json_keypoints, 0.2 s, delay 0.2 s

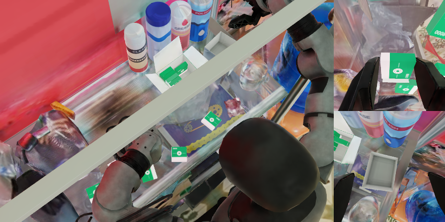R 374 -275 194, 49 20 -85, 39 -92 1, 82. L 284 155 25, 3 27 -96, -100 8 0, 38. Camera 15 222 959, 31 -24 -92, -61 -79 0
{"right": {"points": [315.1, -298.9, 295.6, 353.8, -228.3, 193.0, 394.0, -321.9, 194.4]}, "left": {"points": [280.6, 123.2, 140.5, 255.1, 157.5, 24.7, 312.6, 152.6, 25.0]}}

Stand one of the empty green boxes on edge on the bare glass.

{"right": {"points": [315.1, -298.9, 295.6, 353.9, -228.4, 193.0, 394.0, -321.9, 194.5]}, "left": {"points": [286.0, 140.3, 156.5, 259.6, 150.2, 37.0, 311.9, 150.9, 36.9]}}
